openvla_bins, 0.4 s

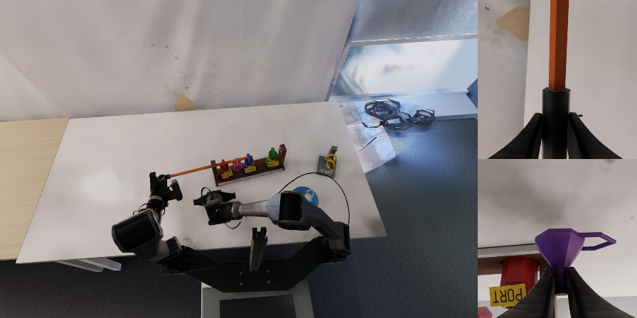R -101 147 1031, -11 -13 99, -98 16 -9, 10. L -312 84 1018, -8 -54 84, 14 83 55, 20. Camera 1031, -3 -52 -86

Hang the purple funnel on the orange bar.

167 109 131 103 99 171 13 128 127 129 128 129 128 0
